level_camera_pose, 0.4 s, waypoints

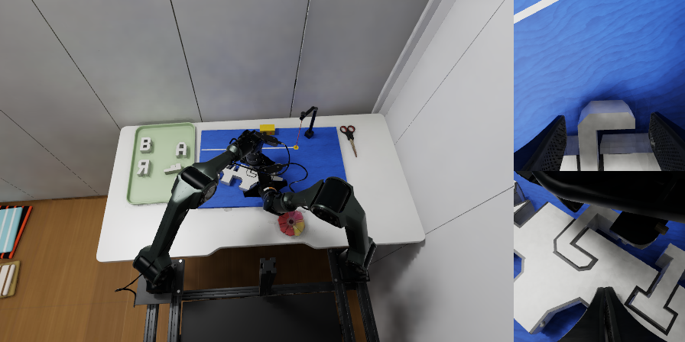R 16 1004 494, -21 68 70, 96 0 28, 0. L -5 1011 576, 7 98 18, 93 0 -36, 57. Camera 1057, 0 88 47, 100 0 0
R504751373479568570596500528000 L499753394507598518593500464057

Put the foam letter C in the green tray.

R507758371482574565596498529000 L499756395507598519593500464058
